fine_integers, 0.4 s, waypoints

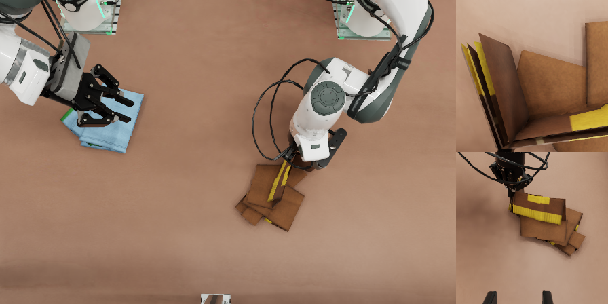R 563 -199 384, 7 69 -72, 100 -7 3, 37. L 545 218 92, -2 0 -100, 82 -57 -1, 0. Camera 873 28 1040, -32 -1 -95, -2 100 0
56254,-19898,38406,-18381,-17414,-7718,3663,54505,21754,9237,-27842,-14467,244,10

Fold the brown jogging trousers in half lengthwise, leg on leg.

56276,-19908,38410,-18392,-17409,-7713,3600,54904,21118,9438,-28115,-14093,-29,4
